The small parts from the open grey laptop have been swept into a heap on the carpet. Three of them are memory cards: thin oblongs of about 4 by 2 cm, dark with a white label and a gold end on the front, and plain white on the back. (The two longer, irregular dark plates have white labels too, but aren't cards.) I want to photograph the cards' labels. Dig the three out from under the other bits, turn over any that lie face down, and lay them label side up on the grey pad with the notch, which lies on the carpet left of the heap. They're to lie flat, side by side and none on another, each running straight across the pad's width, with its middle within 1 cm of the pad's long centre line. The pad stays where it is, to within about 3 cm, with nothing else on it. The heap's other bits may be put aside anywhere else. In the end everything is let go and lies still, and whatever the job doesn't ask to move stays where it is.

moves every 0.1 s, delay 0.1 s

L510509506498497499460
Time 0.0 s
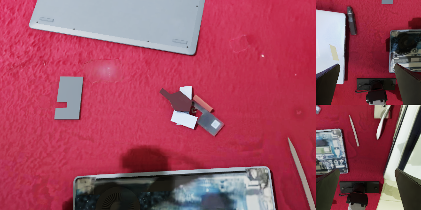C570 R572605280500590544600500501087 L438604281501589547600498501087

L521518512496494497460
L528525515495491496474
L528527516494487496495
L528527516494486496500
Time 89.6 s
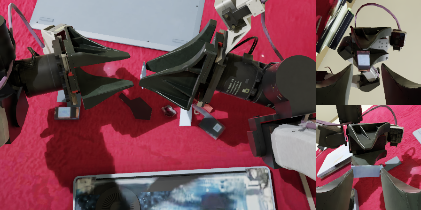C570 R493639315404486526514554583042 L489643316595513530493418558044

R499500498 L507502497499502500500
L508501497
L508501497499502500500
L508501497499502500500
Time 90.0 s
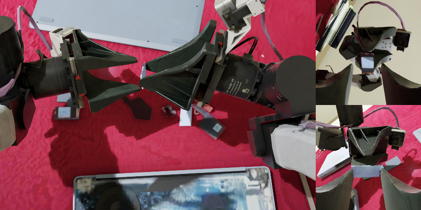C570 R493639315404486526514555583042 L491643315595513527494419558044

L508501497500502500500
L505501498
R500498500 L502501499
R500497500
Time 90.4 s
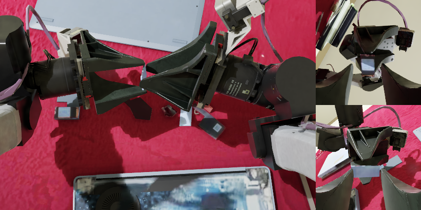C570 R494640314405486526515556582042 L493643314596513526495418558044

R499497500
R499497500
R499497500
R499497500
R499497499
R499498499
R499498499
R499498499
R499498499
R499498499
R500498499
R500498499
R499498499
R500498499
R500498499
R500498499
R500498499
R499498499
R499498499
R500498499
R499498499
R499498500
R499498500 L500500500500500500464
R499498499 L500500500500500500464
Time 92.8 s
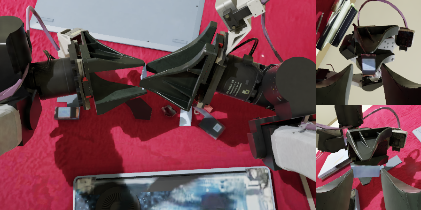C570 R494640315405486527515556581042 L493644314596513526495419558027

R500498500 L500500500500500500482
R500497500 L500500500500500500489
R500497500 L500500500500500500489
R499497500 L500500500500500500489
R500497500
R500497500
R499497500
R499497500
R500497500
R500497500
R499497500
R499497500
R500497500
R500497500
R499497500
R499497500
R499497500
R500497500
R499497500
R499497500
R500497500
R499497500
R500497500
R500497500
R500497500
R500497500
R500497500
R499497500
R499497500
R500497500501500500514
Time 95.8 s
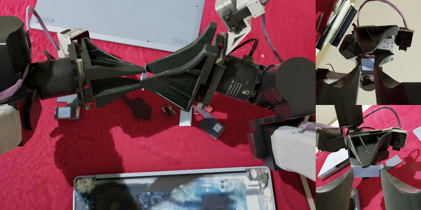C570 R494640314405486527515556581042 L493644314596513525495419558020

R500497500501500500514
R500497500500500500511
R499497500
R500497500
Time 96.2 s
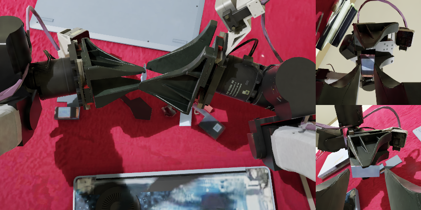C570 R494640314405486527515556581055 L493644314596513525495419558020

R500497500
R512494507501504499490 L491496505499496504490
R525490515501508498490 L482492510500492508490
R527489515501509498494 L482485514506492510490
R524494512499511493500 L479478519511490515490
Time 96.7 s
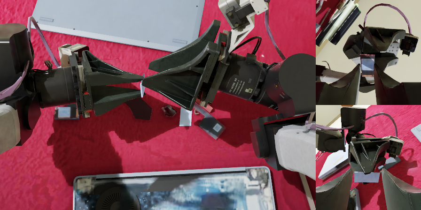C570 R497638317406488531519557580046 L491648313595520526496428569020

R515504505494511488500 L480477517510490520490
R510506500495511484500 L479482516508489523490
R510503501499511482500 L477486518509489526490
R509500504501511482500 L476489519506488527490
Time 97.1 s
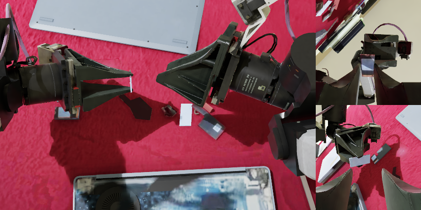C570 R501642316409509541536568564046 L486648314587538531504432574020

R507499506502511481500 L476490519505488527490
R505500507501510481500 L475490520503488527490
R505497510500510481500 L474490519502487527490
R505494512500510481500 L474490519501487527490
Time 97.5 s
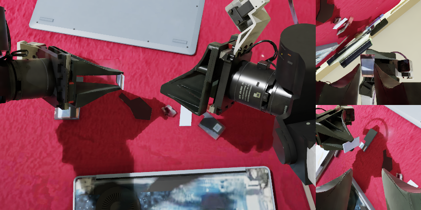C570 R503648313418533547556566551046 L481651316572560534513440579020

R506493512500510481500 L474489517500487526490
R506497512498510481500 L475493518499487526490
R506501512496511481500 L476498517497487526490
R506503511495511481500 L478497516496487526490
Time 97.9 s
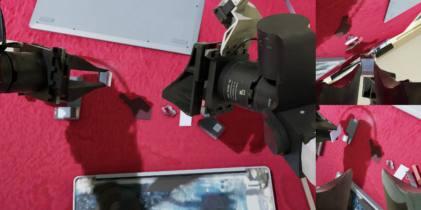C570 R505652313433556549574557537046 L475654318552578534518451585020

R506505511494511481500 L478498516495486526490
R507506511494510481500 L476500517495486526490
R507510511492511481500 L475504517494485526490
R507514509491511481500 L475507516493485526490
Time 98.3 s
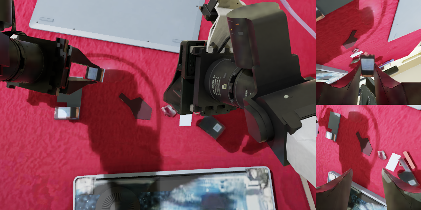C570 R506654312450573547587544524046 L470655320530590530521463591020

R506515509490512482500 L475507515494484526490
R506514509490512482500 L474505516495484527490
R506513509490513482500 L474504515495484527490
R506513508490513482500 L473503516495484527490
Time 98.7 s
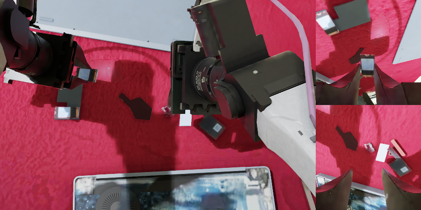C570 R508658310472588539596526510046 L466659322505598521518478596020

R505514508490513482500 L473503516495484527490
R503516508491512484500 L473503516496485527490
R502518508492511485500 L473503516496485527490
R500522505494507489500 L477503515498487524490
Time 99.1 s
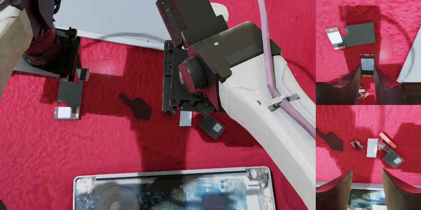C570 R510663310493596529600508497046 L461663323481598508511494599020

R498524503496504493500 L480503515501489521490
R498523500496502496500 L484501512502491517490
R498517500497501497500 L487496511503493513490
R499513501 L491497509503495510490
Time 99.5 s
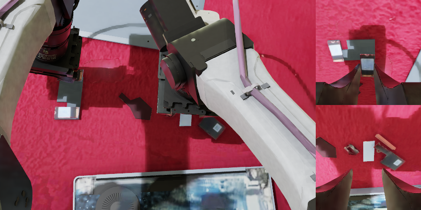C570 R510668310500597526600502494046 L458667325467594502504500600020

R499510501 L494499507503497508490
R499509502 L496501505502498507490
R499509501 L497502504502498506490
R498509501 L497503504502498506490
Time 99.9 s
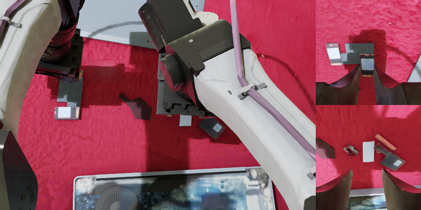C570 R510668310500597526600502494046 L458669325464593501504500600020

R498509501 L497504503501499506490
R498509501 L497505502501499506490
R499509502 L496504502501499506490
R499509502 L495501502501498506490
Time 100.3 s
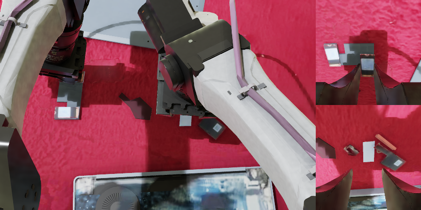C570 R509669309500597526600501494046 L459670326464593501504501600020

R499507502 L495500501501498505490
R499504502 L495500502501498505490
R498503503 L495499503502499505490
R499503503 L495498503502499505490
